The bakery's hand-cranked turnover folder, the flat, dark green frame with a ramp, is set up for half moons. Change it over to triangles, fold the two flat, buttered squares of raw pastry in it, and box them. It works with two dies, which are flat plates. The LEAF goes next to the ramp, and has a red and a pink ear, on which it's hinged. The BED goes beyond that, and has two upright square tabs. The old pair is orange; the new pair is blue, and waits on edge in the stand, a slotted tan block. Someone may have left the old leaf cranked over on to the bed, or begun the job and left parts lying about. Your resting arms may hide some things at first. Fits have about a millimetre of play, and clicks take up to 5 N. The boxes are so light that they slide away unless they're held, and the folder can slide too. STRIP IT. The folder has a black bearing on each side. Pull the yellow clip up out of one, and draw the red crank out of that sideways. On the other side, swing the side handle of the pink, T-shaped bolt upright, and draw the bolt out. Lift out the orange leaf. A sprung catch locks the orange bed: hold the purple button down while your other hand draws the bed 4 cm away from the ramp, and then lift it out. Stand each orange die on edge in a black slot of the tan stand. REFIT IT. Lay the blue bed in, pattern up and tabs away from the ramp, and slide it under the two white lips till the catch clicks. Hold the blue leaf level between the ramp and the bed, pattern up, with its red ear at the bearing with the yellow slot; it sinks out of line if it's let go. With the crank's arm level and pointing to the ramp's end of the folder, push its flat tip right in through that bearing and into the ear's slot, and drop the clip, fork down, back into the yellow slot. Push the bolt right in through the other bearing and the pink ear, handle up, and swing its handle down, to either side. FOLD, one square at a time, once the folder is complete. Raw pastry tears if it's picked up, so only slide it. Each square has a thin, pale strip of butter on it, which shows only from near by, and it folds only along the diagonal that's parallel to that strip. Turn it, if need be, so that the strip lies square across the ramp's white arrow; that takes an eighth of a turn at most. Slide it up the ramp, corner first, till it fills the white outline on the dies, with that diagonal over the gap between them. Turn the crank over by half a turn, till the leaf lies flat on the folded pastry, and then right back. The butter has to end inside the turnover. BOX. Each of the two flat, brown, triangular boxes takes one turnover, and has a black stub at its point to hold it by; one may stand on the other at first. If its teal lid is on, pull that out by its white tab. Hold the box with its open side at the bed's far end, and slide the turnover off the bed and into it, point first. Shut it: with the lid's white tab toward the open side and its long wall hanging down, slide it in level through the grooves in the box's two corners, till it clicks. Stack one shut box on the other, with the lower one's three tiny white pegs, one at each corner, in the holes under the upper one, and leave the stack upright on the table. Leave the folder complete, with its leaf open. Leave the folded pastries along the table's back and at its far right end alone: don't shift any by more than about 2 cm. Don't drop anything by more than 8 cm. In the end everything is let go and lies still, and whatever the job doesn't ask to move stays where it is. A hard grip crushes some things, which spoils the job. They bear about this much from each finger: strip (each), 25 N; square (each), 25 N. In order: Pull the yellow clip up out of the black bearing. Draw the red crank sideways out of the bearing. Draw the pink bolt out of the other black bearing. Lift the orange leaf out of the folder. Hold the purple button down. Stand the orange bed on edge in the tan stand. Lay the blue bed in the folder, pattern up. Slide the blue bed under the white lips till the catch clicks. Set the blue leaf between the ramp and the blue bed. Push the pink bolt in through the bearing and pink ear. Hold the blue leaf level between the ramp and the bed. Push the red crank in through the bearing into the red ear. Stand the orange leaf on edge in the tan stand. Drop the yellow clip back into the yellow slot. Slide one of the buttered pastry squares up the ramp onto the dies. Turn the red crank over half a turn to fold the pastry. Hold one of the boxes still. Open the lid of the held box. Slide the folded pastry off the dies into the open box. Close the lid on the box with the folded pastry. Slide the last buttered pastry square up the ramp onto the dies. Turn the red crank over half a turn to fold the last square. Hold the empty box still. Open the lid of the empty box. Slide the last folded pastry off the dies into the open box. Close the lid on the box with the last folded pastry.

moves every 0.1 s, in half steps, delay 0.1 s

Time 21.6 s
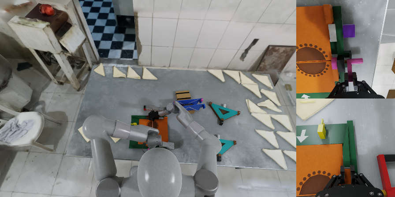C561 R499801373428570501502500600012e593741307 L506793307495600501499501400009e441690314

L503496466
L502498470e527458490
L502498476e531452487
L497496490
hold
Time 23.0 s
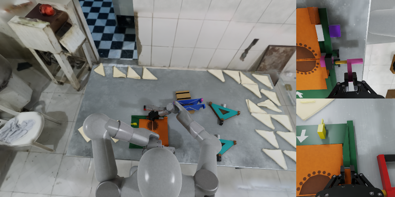C561 R499801373428570501502500600012e593741307 L506790300495600501499501400009e446678310

L495482506500500494491e490460477
L489488515501500492491
L474488524500496480491
L463484537501494468491e368512457
L438482557500490446491e298542406
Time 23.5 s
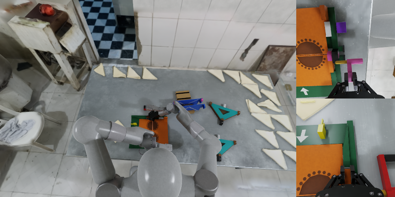C561 R499801373428570501502500600012e593741307 L503785304507600502499502400009e434675303

L422478577500490430491
L405500588499486418491e289628327
L397522593499484416491e351646342
L398556583496482424491e424624406
L406576576497486436491
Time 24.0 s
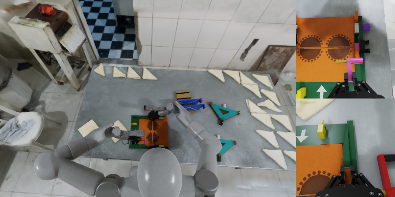C561 R499801373428570501502500600012e593741307 L485784325566575506506503400009e393696275

L428572556498490452491
L443562541497494466491e510566529
L468548521498498480491e510558519
L481544512497496490491
L492534503
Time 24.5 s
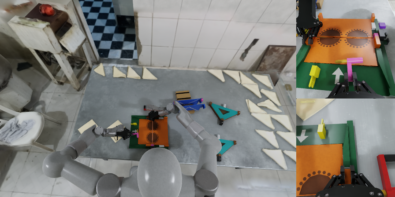C561 R499801373428570501502500600012e593741307 L472797337588547510512499401009e392712277

L496528500
L498516498
L498506500e498512494
L498502500500500500514e497510492
L496504498500500500512
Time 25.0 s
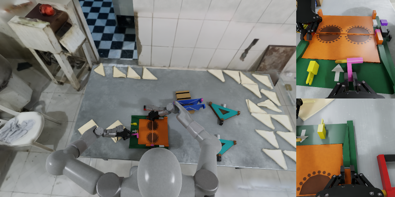C561 R499801373428570501502500600012e593741307 L472801337588546510512498401009e394715279

L496504498500500500510
L498504498
hold
hold
hold
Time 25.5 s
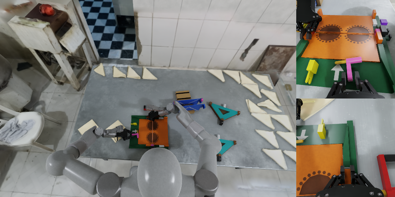C561 R499801373428570501502500600012e593741307 L471801337588546510512498401020e393716278

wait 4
L504500502500492500500
L508502501500486498500
L508500495500492498479
L504502494498498500479
L502500498498500500489
